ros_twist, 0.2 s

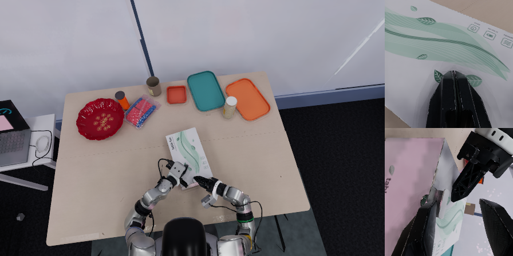R 255 -47 120, 44 82 -36, 17 32 93, 42. L 322 -1 95, 66 -57 -49, -65 -76 0, 0. Camera 73 -32 1076, 41 0 -91, -4 -100 -1

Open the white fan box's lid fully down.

right_twist: {linear: {x: 0.022, y: 0.022, z: -0.010}, angular: {x: -0.51, y: 0.28, z: 0.08}}
right_gripper: {position: 0.042}
left_twist: {linear: {x: 0.000, y: -0.003, z: 0.005}, angular: {x: 0.00, y: 0.00, z: 0.00}}
left_gripper: {position: 0.000}
